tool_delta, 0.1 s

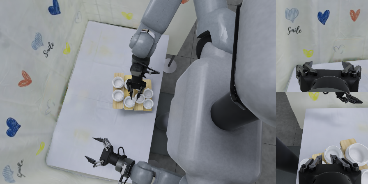R -20 821 131, -11 83 -55, -98 -1 18, 26. L -235 815 -106, -90 30 33, 35 2 94, 89. Camera 1029, 0 98 20, 100 0 0

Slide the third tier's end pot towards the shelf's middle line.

R500496526501500500501
